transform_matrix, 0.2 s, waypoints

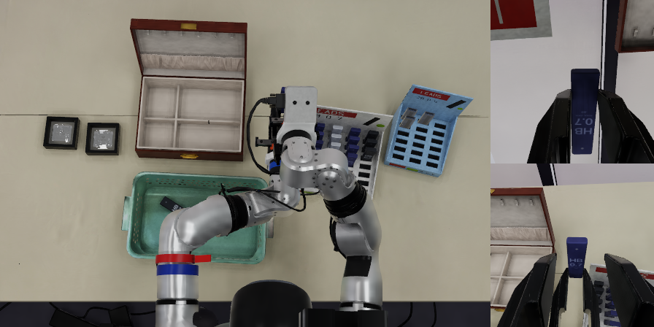R 421 -32 300, 85 7 -52, 4 -100 -6, 38. L 436 -25 216, 99 0 -12, 0 100 5, 19. Camera 1 35 1367, 28 1 -96, 3 -100 0
right matrix: 0.521 0.037 0.853 0.421 -0.036 -0.997 0.065 -0.032 0.853 -0.065 -0.518 0.300; gripper: 0.038
left matrix: -0.117 0.002 0.993 0.436 0.052 0.999 0.004 -0.025 -0.992 0.052 -0.117 0.216; gripper: 0.019

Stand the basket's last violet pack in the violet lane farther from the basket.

right matrix: 0.521 0.037 0.853 0.426 -0.021 -0.998 0.056 -0.032 0.853 -0.047 -0.519 0.297
left matrix: -0.049 -0.020 0.999 0.440 0.070 0.997 0.024 -0.026 -0.996 0.071 -0.048 0.228; gripper: 0.006
